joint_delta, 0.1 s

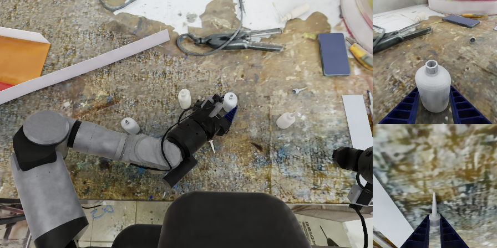R joints -8 -150 36 -141 73 -15 -49, 256 -386 13, 20 -4 -98, 21 98 0, 16. L joints -86 52 -98 -128 -14 55 -15, 413 -77 33, 68 -67 -30, -70 -71 0, 43. Camera 150 4 725, 27 7 -96, 2 -100 -7

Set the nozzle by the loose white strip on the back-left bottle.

R492505507499495496491484 L500500500500500500500457
